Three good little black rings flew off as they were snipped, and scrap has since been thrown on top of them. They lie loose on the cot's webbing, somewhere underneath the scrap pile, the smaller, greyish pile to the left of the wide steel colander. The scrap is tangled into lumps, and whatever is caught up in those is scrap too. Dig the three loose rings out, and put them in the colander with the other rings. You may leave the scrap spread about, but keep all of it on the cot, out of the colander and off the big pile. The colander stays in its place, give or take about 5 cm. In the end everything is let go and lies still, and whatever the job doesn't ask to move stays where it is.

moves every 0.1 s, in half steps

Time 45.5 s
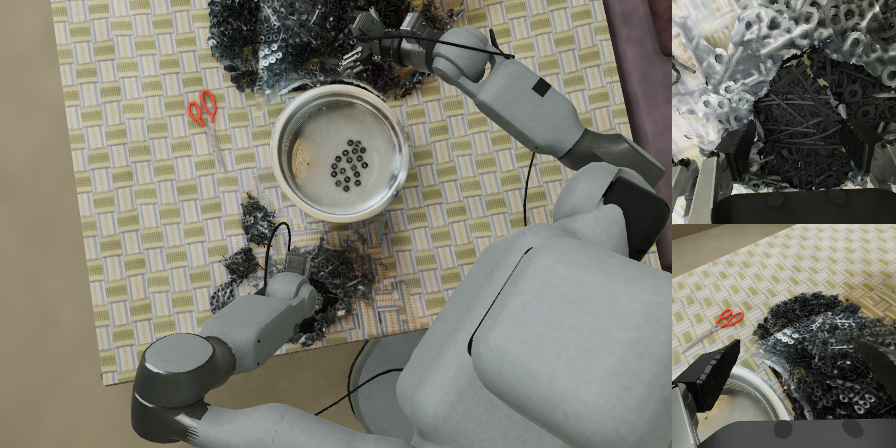C581 R500809391425556536544501590101e628773307 L481869259498600500599502483068e448716224

L508502498500500498492
L508502498500500498493
L508502498500500498493
L508502498500500498494
L506502498500500500504
L506502498
L506502498
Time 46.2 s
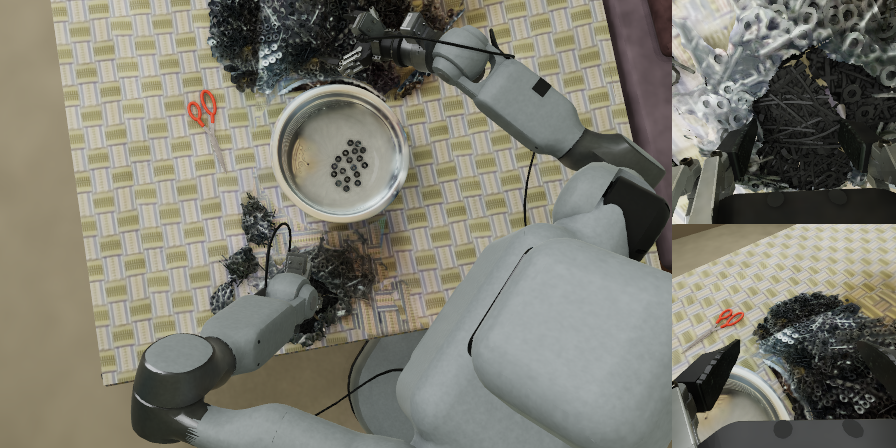C581 R500809391425556536544501590101e628773307 L482869259498600500598502483066e448716223

L506502498
L506502498
L506502498
L506502498
L506502498
L506502498
L506502498
L506502498
L506502498
L506502498
L510498497498500498514
L514496495498500498514
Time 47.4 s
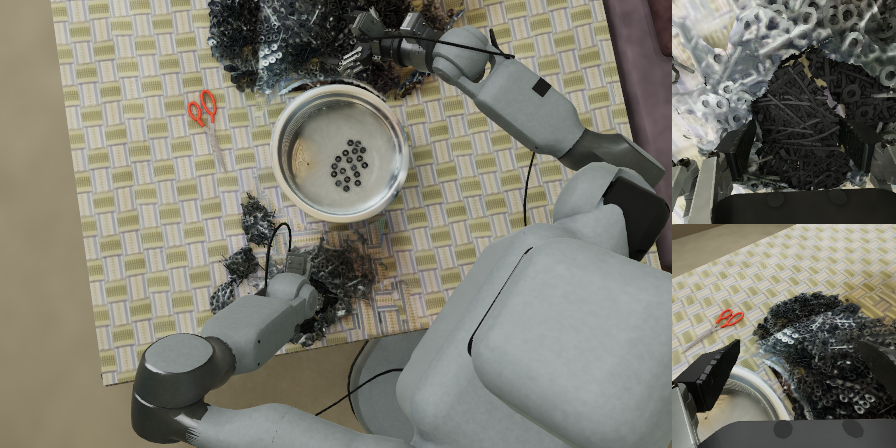C581 R500809391425556536544501590101e628773307 L482869259499600500599501483072e447716223

L512490497500500500511
L506484502
L500484504
L496486506
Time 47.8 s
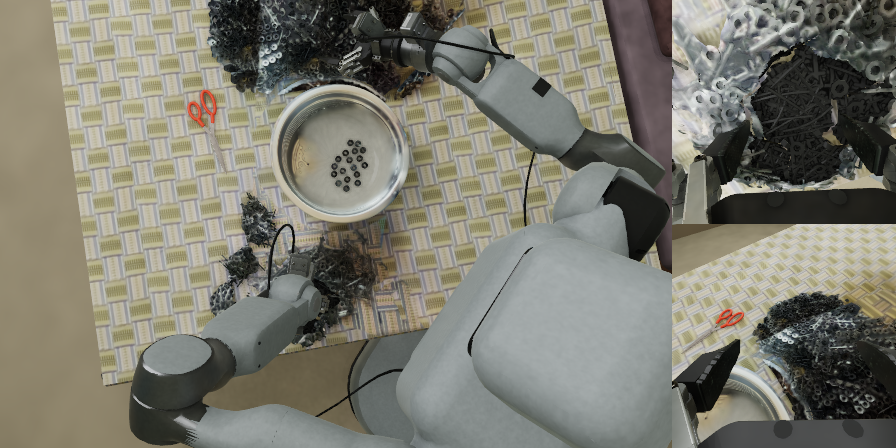C581 R500809391425556536544501590101e628773307 L484867258499600500599501483079e447715223

L496490506
L498494504
L498496504
L498496504
L498496506
L498496506
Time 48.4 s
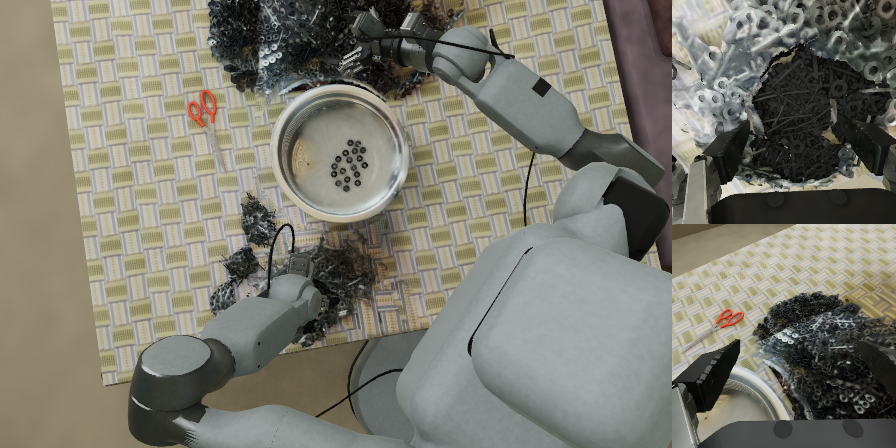C581 R500809391425556536544501590101e628773307 L483867258499600500599501483079e447715223

L498498504
hold
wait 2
L498504502500498500500
L498510502500496500500
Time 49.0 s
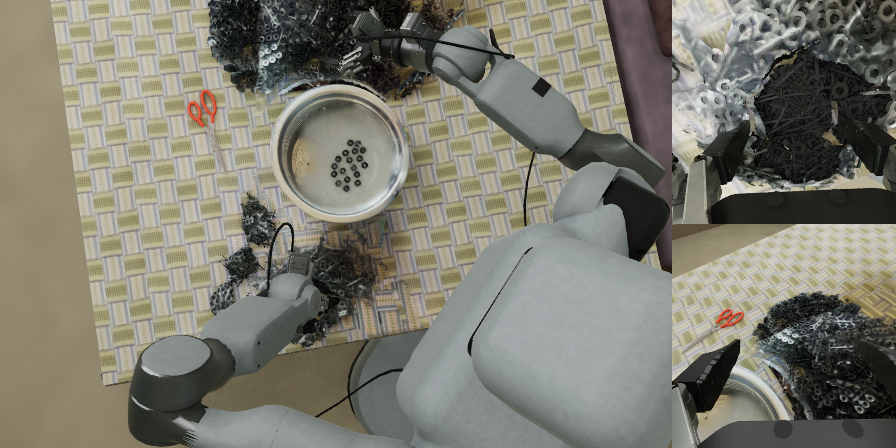C581 R500809391425556536544501590101e628773307 L483867259499600500599501484079e447715223

L498516500
L500518500
L500514500
L502510500
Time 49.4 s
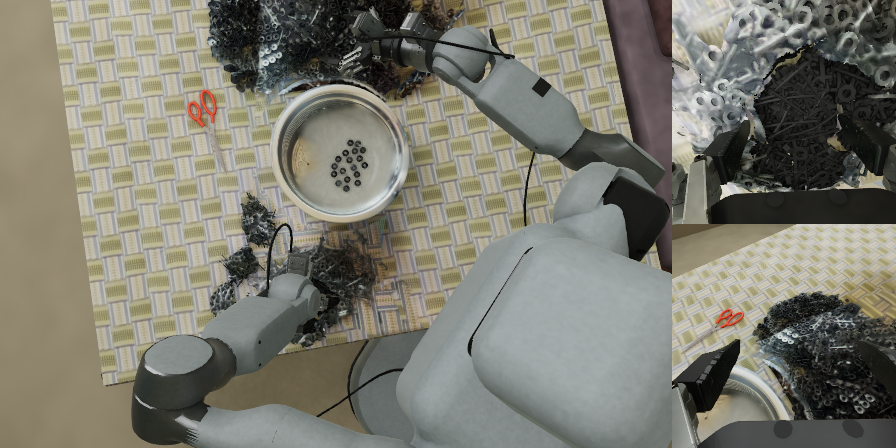C581 R500809391425556536544501590101e628773307 L483869259498600500599502485079e447717223

L502508500
L500508500
L500504500
hold
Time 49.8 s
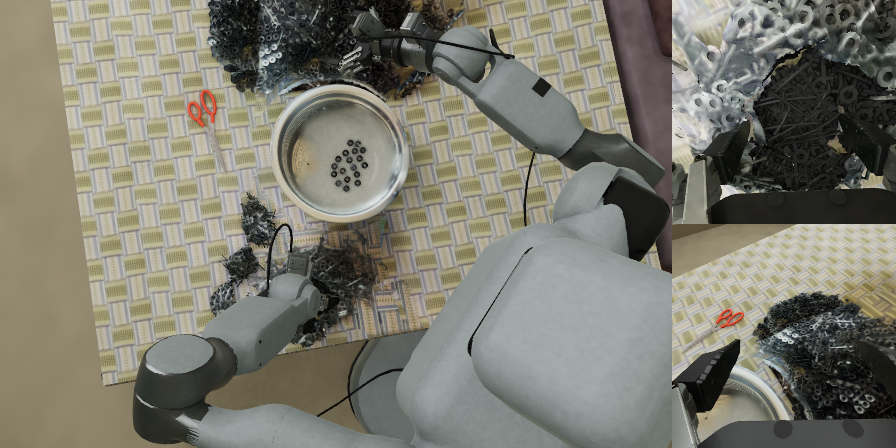C581 R500809391425556536544501590101e628773307 L483870259498600500599502485079e448717223

hold
hold
L500502500500500500480
L500502500500500500480
L500502500500500500485
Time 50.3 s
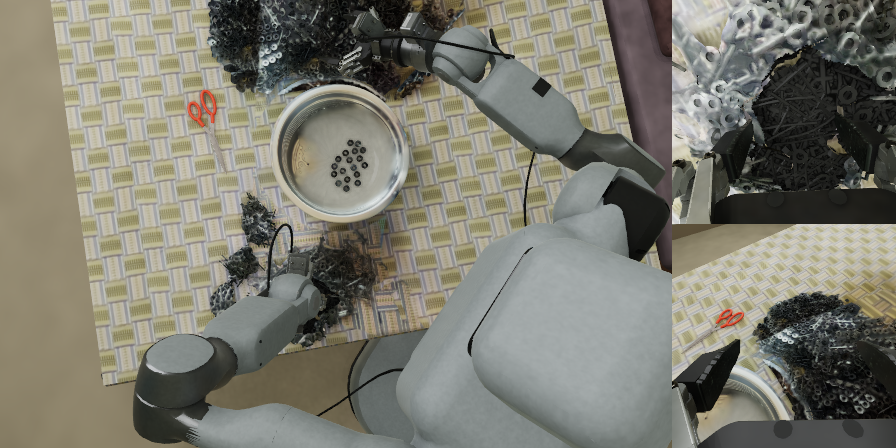C581 R500809391425556536544501590101e628773307 L483870259499600500599501485071e448717223

L500502500500500500489
L500502500500500500490
L500502500500500500490
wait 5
L498468502
L494434504
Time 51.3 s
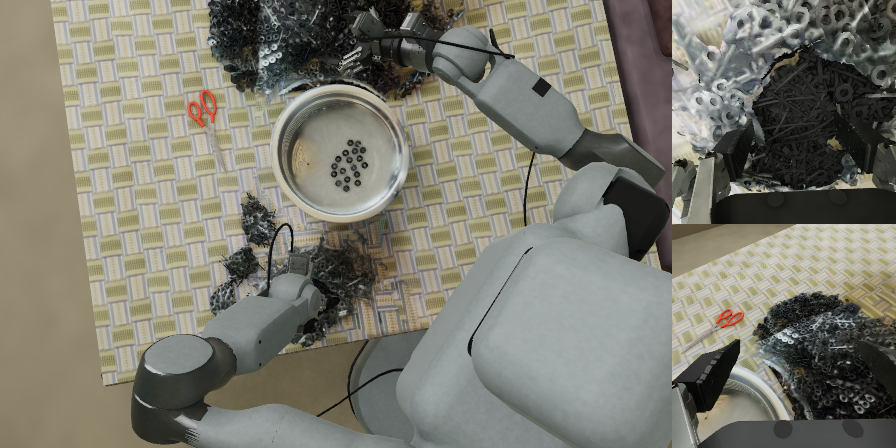C581 R500809391425556536544501590101e628773307 L483867259499600500599501485070e447716223

L450434535500478500490
L409454565500458502490
L377478585500448506490
L369492589502448506490
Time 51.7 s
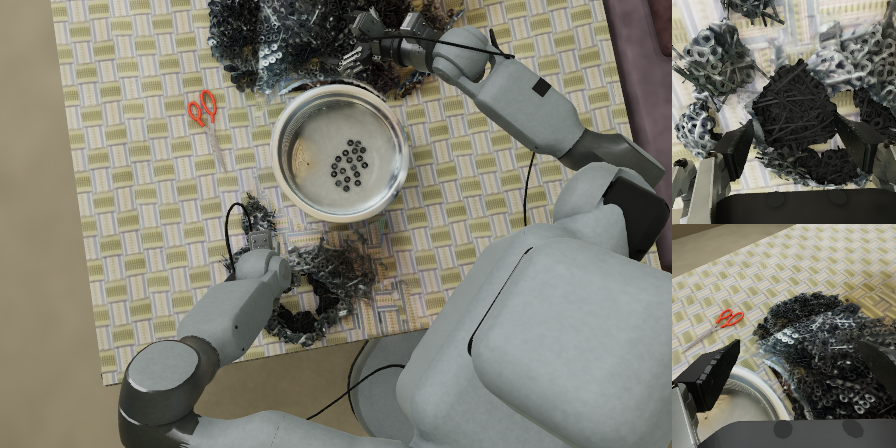C581 R500809391425556536544501590101e628773307 L467859269498600498599502513070e446710221

L369498589502448506490
L373500587500446504490
L375508587500446504490
L375516585502444506490
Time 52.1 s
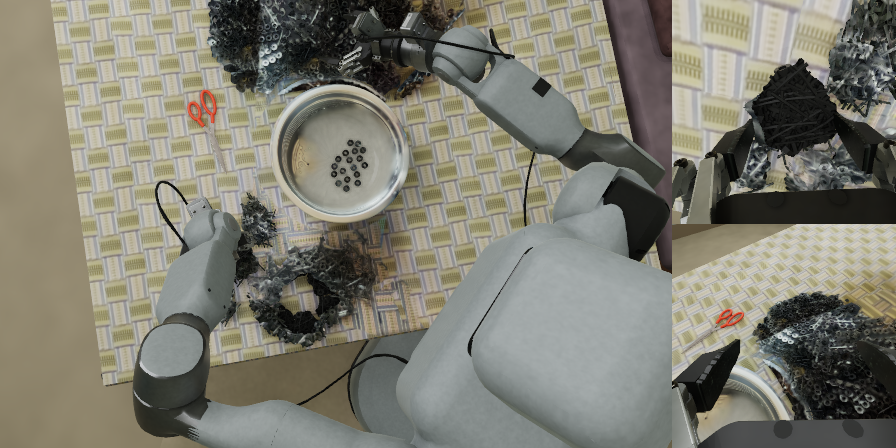C581 R500809391425556536544501590101e628773307 L443861286497600496587504549070e449717227

L415540555502466506490
L455560527500488504490
L490546503
L496522498
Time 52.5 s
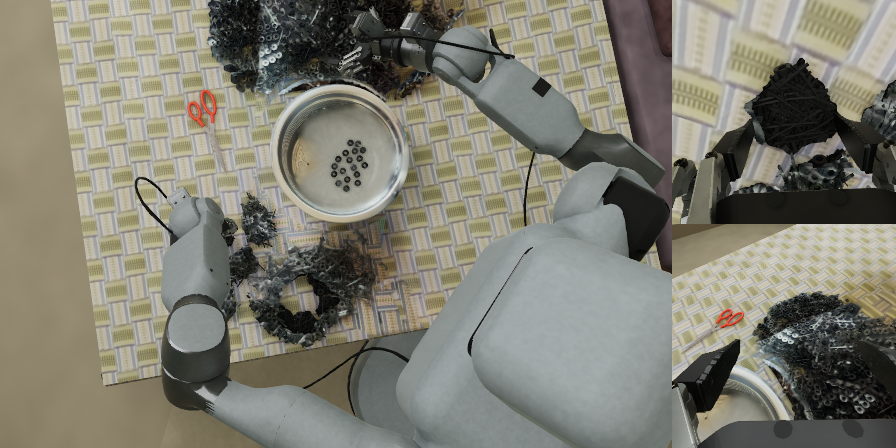C581 R500809391425556536544501590101e628773307 L435869291496600496582505557070e454726232

L494506498500500500514
L496506498500500500515
L496504496500500500511
hold
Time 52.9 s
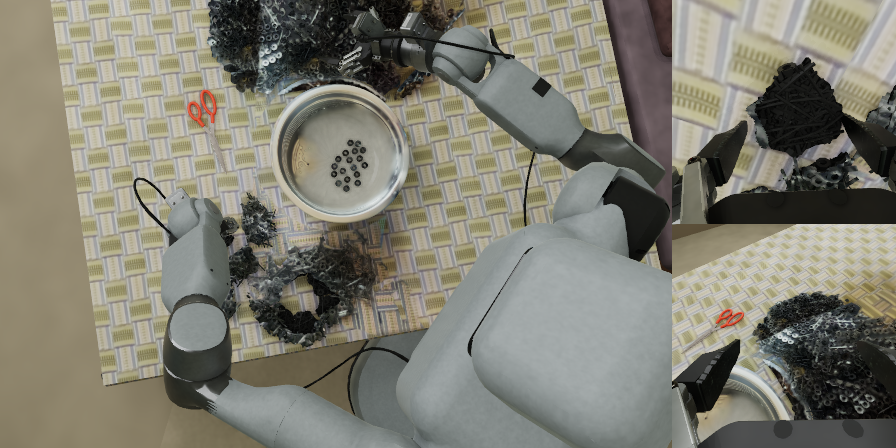C581 R500809391425556536544501590101e628773307 L435870291496600496582505557083e455727233

hold
hold
hold
L502470500
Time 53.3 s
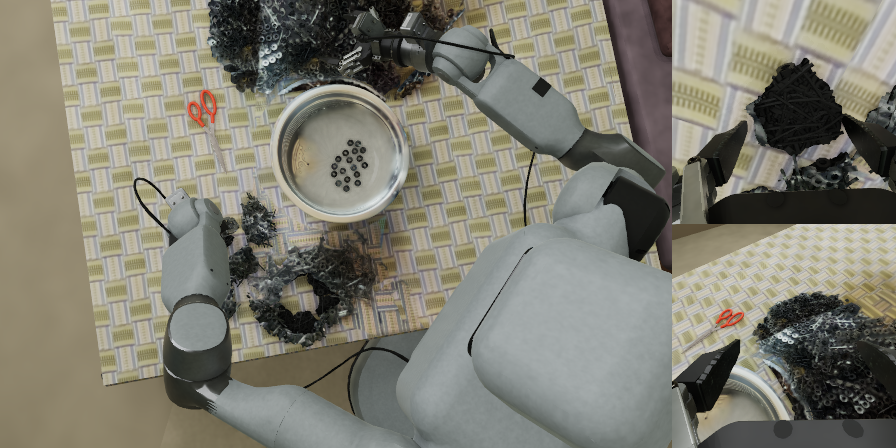C581 R500809391425556536544501590101e628773307 L435869291496600496582506557083e454726232

L506442498
L528432498502480500500
L554440495502462500500
L588468489502452498500
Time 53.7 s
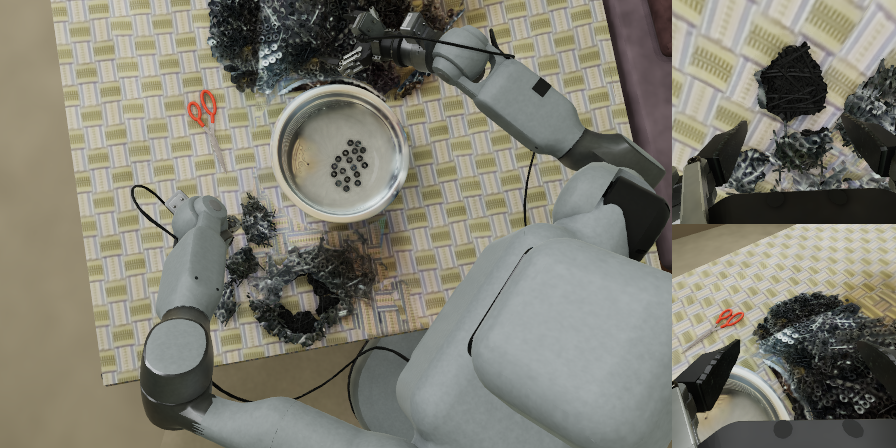C581 R500809391425556536544501590101e628773307 L440858289495600495569507572083e449720226

L597486487502444498500
L605498480502442496500e496558436
L605500480502442496500e502578428
L613502484504438494500
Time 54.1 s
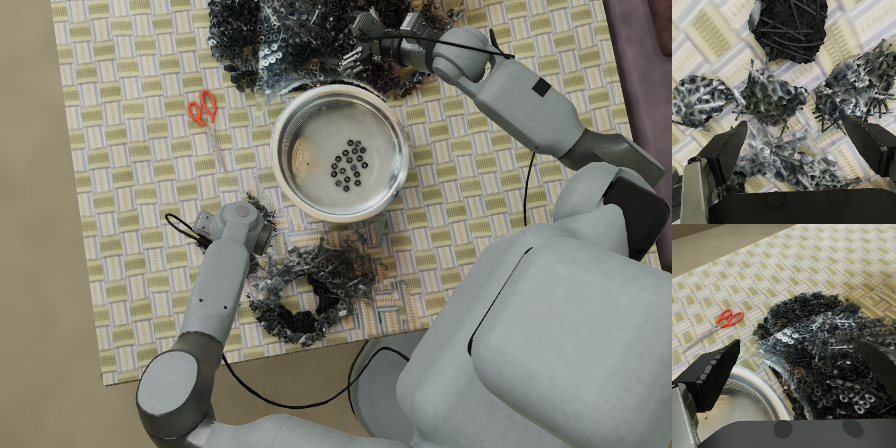C581 R500809391425556536544501590101e628773307 L458858284497600494531506595083e449729215

L613500488504438494500
L605500482504440496500e523576449
L603500478502440498500e533590442
L587516485502454494500
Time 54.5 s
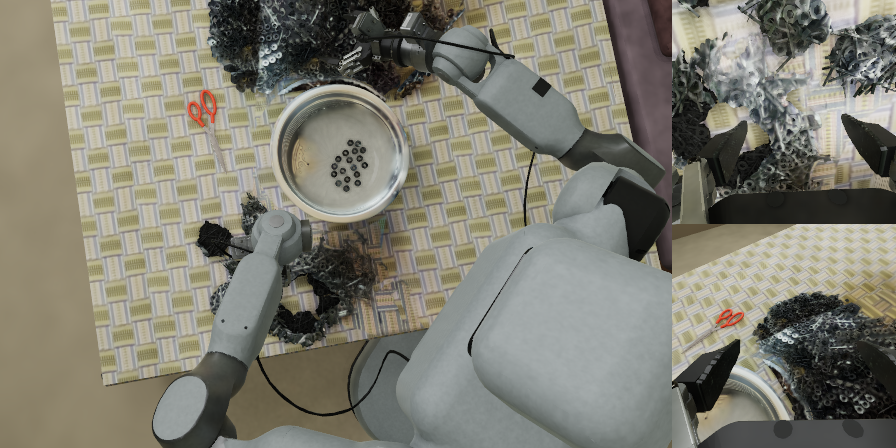C581 R500809391425556536544501590101e628773307 L477858280499600495489505599083e453741207

L560530497504474494500
L524522499502488498500e523540485
L510508499e515526487
L504498504
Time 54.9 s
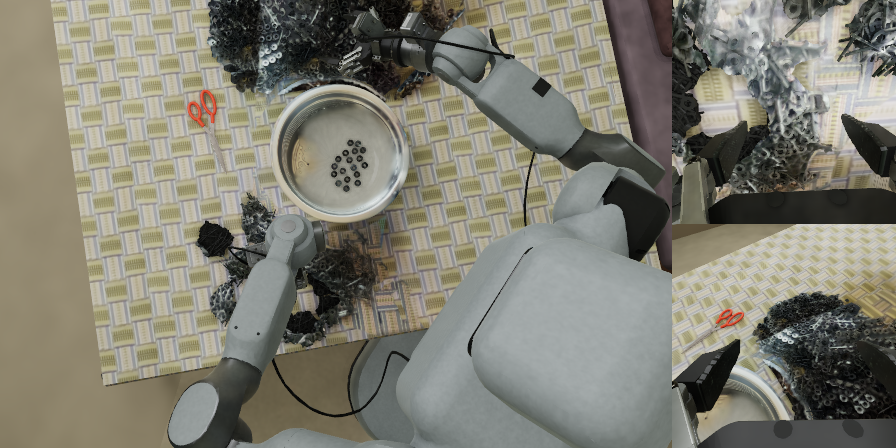C581 R500809391425556536544501590101e628773307 L482862280501600496481504598083e457748205

hold
hold
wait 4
L500520500
L500540500500498500500
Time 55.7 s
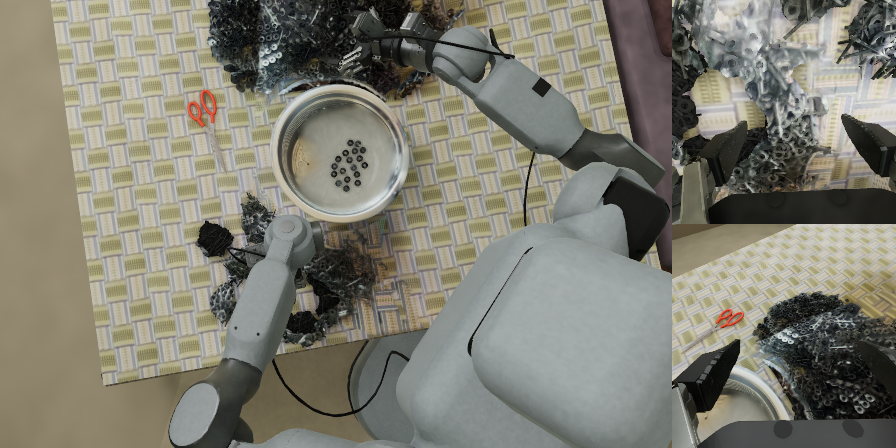C581 R500809391425556536544501590101e628773307 L482864280501600496480504598083e458750204

L500548500e536546492
L502544500e537550488
L508528500
L504514502
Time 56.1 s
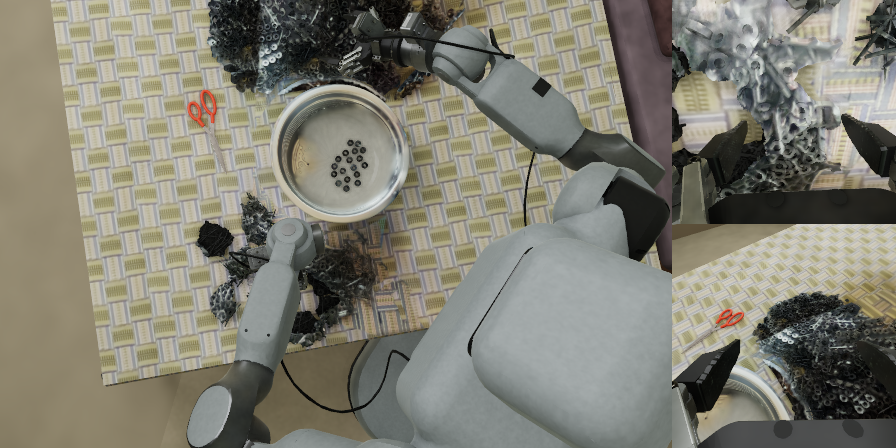C581 R500809391425556536544501590101e628773307 L482871279501600496480505598083e463756203

L500506504502500500476
L500504504500500500476e514516493
L502502502500500500482e512514495
L502502502500498500489
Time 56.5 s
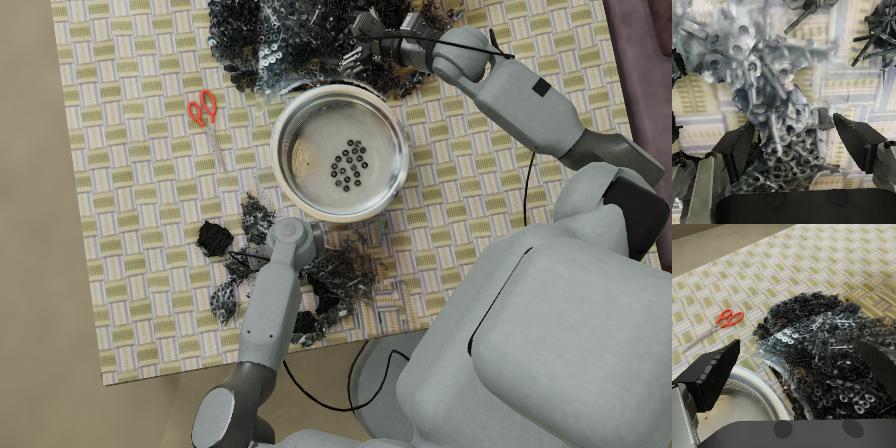C581 R500809391425556536544501590101e628773307 L482871280501600496480504598071e464758202

L502502502500500500490
L502502502500500500490
L500472500
L498440500
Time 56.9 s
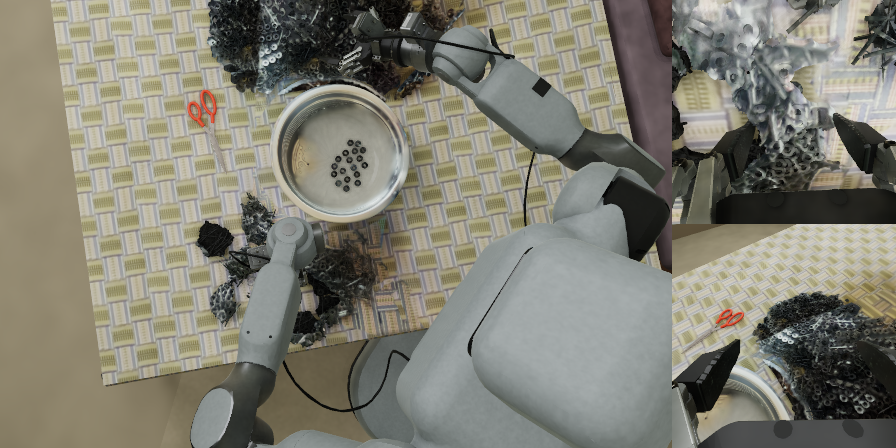C581 R500809391425556536544501590101e628773307 L482868279501600495479505598070e463756201

L450434493502518500490
L405446485504534500490
L368468471502538504490e466454456
L366486469500542502490e474464463
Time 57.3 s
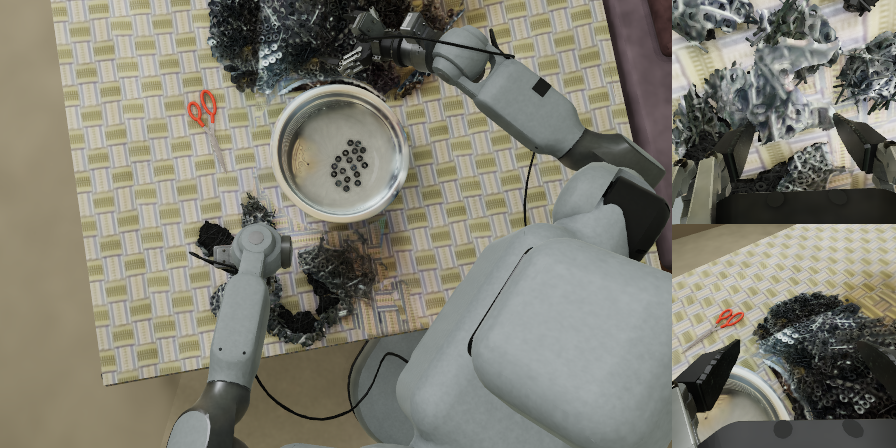C581 R500809391425556536544501590101e628773307 L465860276501600497505503600070e456748195

L362494468500542502490
L354494466500540504490
L360504464498540504490
L368516463498542502490
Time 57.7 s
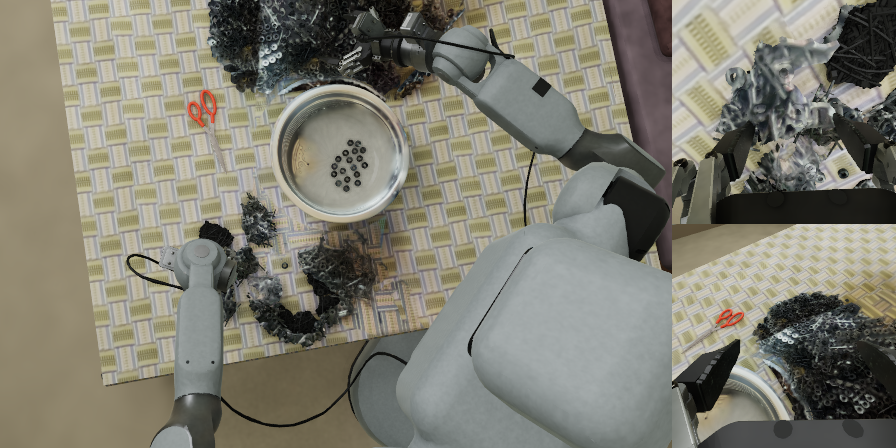C581 R500809391425556536544501590101e628773307 L439860270500600498537502593070e452742192

L412538473498522502490
L451554481
L492544494
L498522494
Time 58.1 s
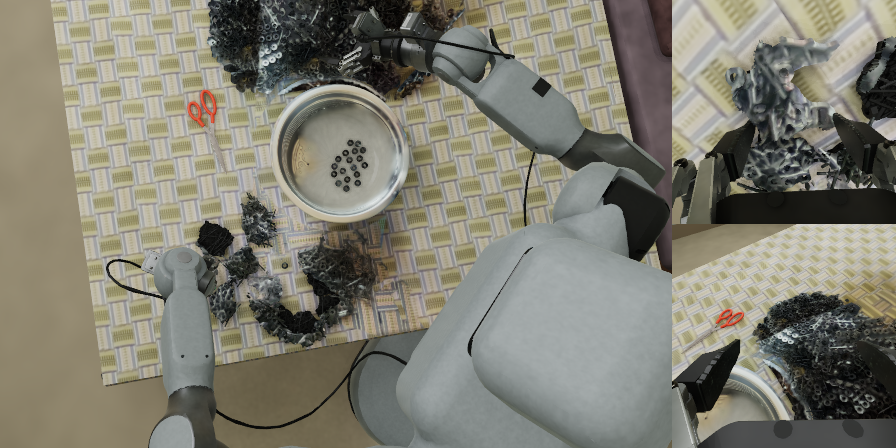C581 R500809391425556536544501590101e628773307 L431868268499600497542503591070e452742196

L494506496500500502515
L498504500500502500515e493486510
L500502498498500500512e493486510
L494498498
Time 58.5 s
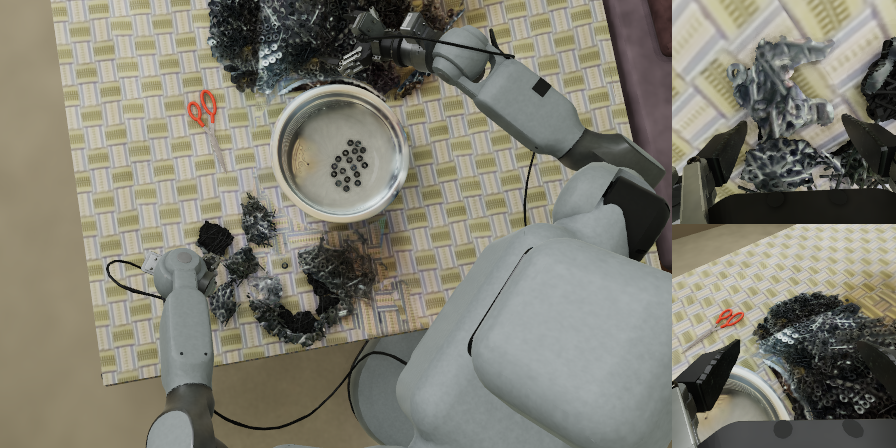C581 R500809391425556536544501590101e628773307 L431869267500600497542503591084e452741197

L496498500
hold
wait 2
L504466502
L510434503
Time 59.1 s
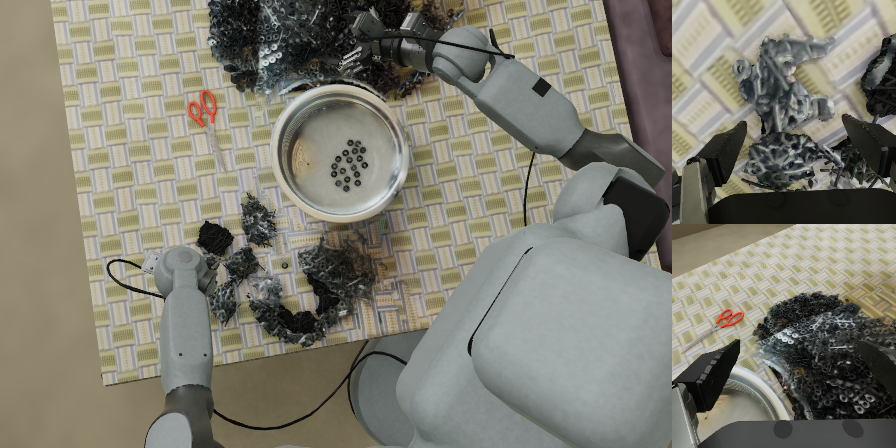C581 R500809391425556536544501590101e628773307 L431865267499600496542504591084e451740196

L555432521502520500460
L602450534502540500460
L644480538500548500460
L648496534500548500477
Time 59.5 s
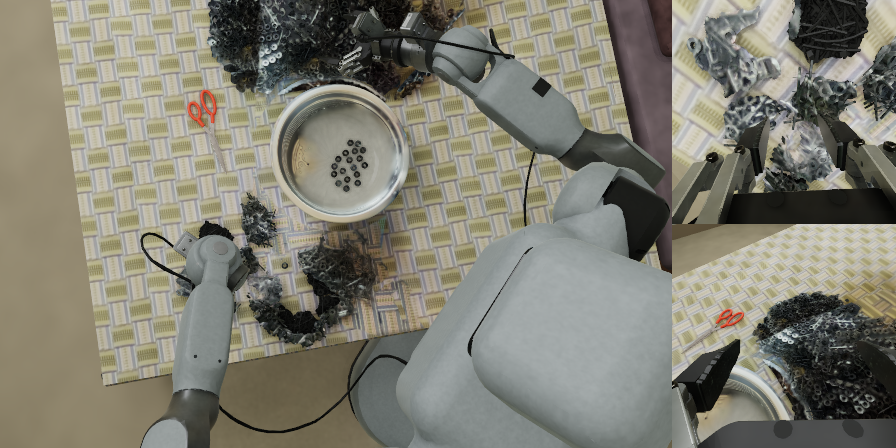C581 R500809391425556536544501590101e628773307 L450857273496600497562505578040e450737195

L652506536500548498489
L646510530498548498500e507508560
L603532520498532498500e509510558
L555550509498518500500
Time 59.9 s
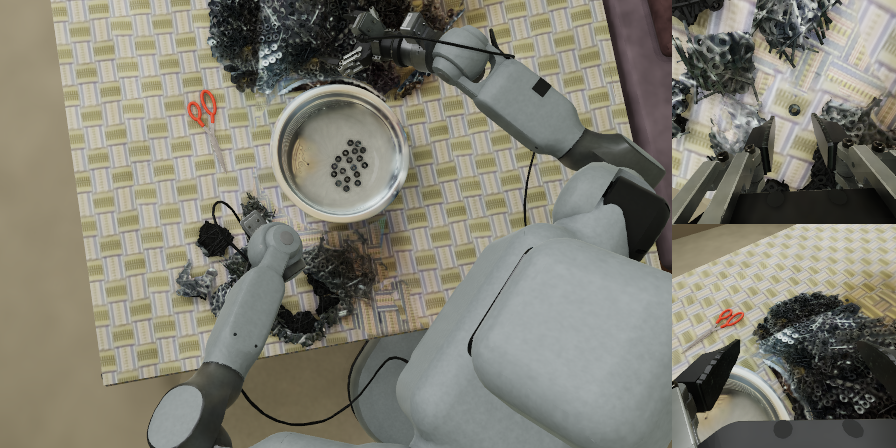C581 R500809391425556536544501590101e628773307 L474861279496600498581504558034e451739205

L512538495
L506518494
hold
hold
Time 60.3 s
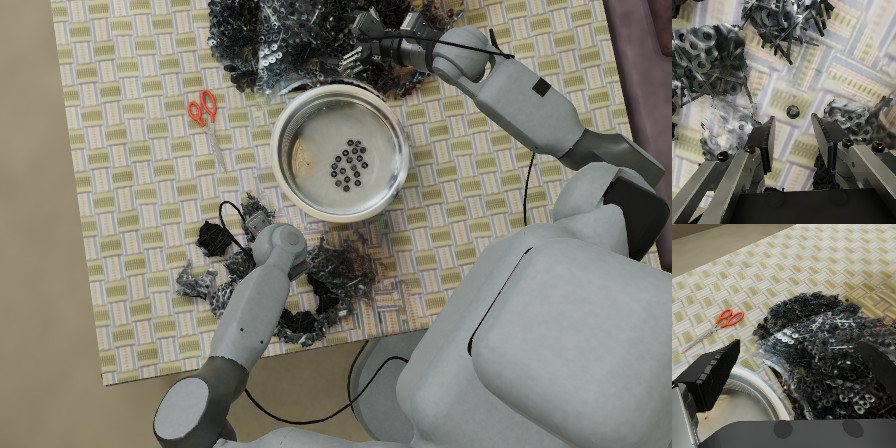C581 R500809391425556536544501590101e628773307 L474864279496600497582505557034e453741207

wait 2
L502514498
L502526498
L502530496
L500528496e501496520
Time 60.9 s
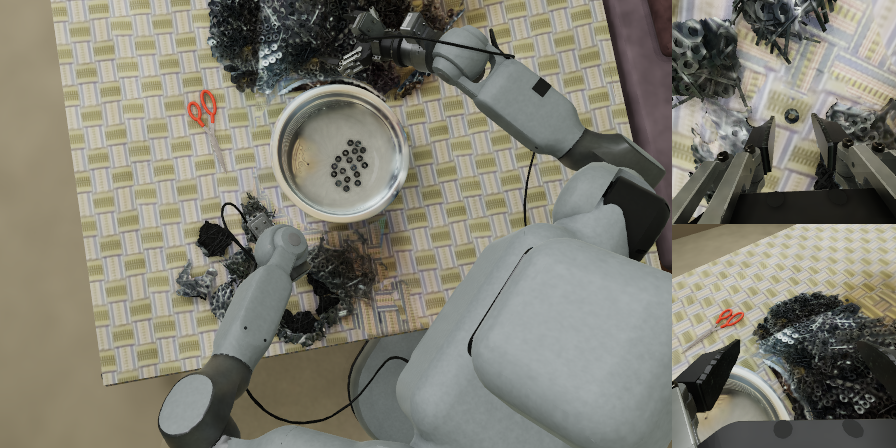C581 R500809391425556536544501590101e628773307 L475869279496600497582505557034e454743208

L500518498e497488520
L494508498
L494504500500500502467
L498504500500498500467
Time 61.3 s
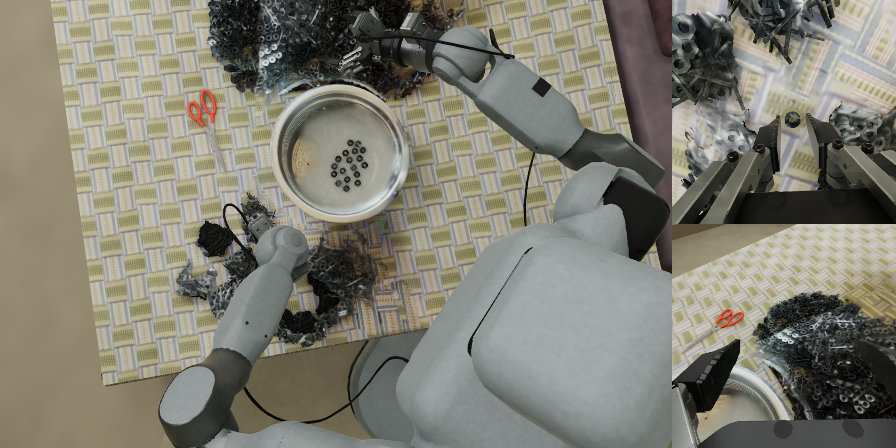C581 R500809391425556536544501590101e628773307 L475871279496600497582505557019e454741210

L500502500500500500478e497490510
L500500500500500500488e497488510
L500500498500500500488
L500500498500500500488
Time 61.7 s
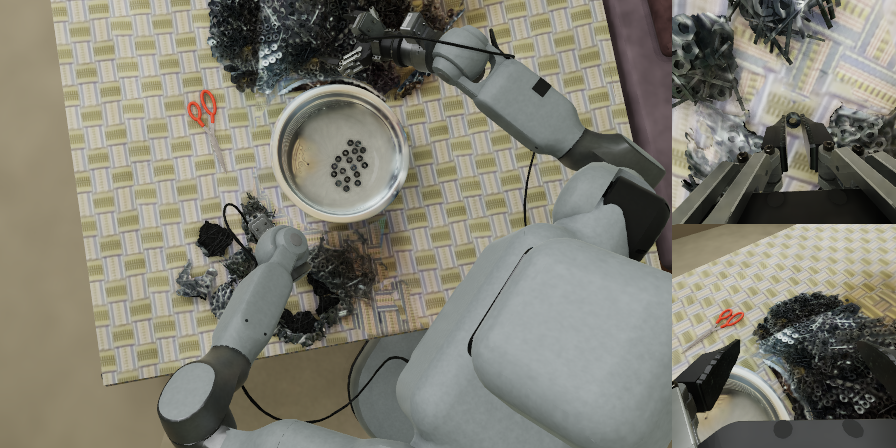C581 R500809391425556536544501590101e628773307 L475871279496600497582505557013e453740211

hold
L500470500504504500490
L500440500508510502490
L501398510512518503490
L509374518516522503490
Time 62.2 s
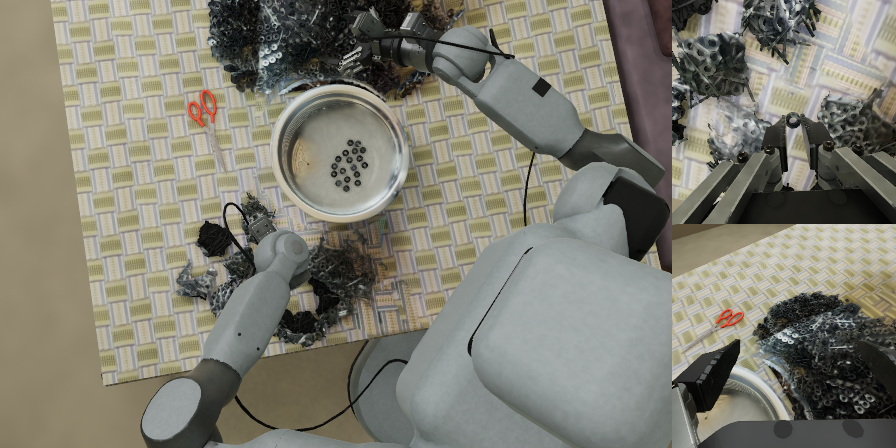C581 R500809391425556536544501590101e628773307 L475858279494600503586503550013e449733207

L525380551522532503490
L540396578526538505490
L558434601526538505490e495466548
L564464615524536505490e506482574
